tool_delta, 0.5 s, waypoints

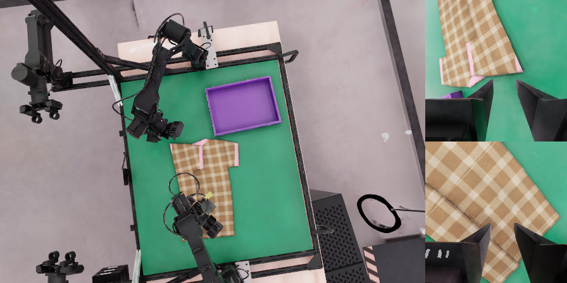R -42 1148 -155, 26 96 6, 75 -16 -65, 32. L -190 1131 157, 33 84 -43, -90 42 14, 31. Camera 1214, -1 99 12, 100 1 0

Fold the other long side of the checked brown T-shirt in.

R527496506503502484501 L501502496508495471505
